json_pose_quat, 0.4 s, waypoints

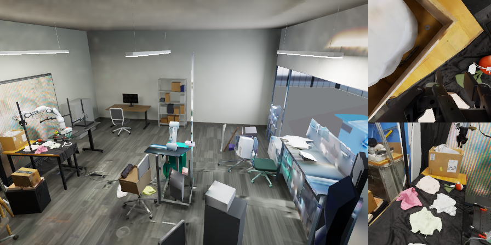R 510 -466 394, 4 -8 -100, -85 53 -7, 34. Camera 3613 3814 1968, -91 -23 -34, -24 97 0
{"arm": {"position": [0.510, -0.466, 0.394], "rotation": [0.003, 0.485, -0.874, 0.042], "gripper": 0.034}}

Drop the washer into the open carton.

{"done": true}
